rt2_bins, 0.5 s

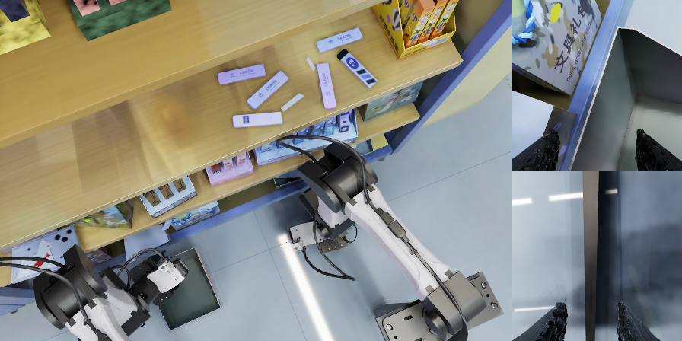R 242 -180 20, 1 -3 -100, 99 -12 1, 35. L 316 211 124, 45 -59 -67, -89 -32 -32, 50. Camera 130 65 1470, 23 -9 -97, -38 -92 0

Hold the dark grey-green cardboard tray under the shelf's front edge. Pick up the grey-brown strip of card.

0 128 128 128 128 127 128 163 128 128 128 128 127 128 120
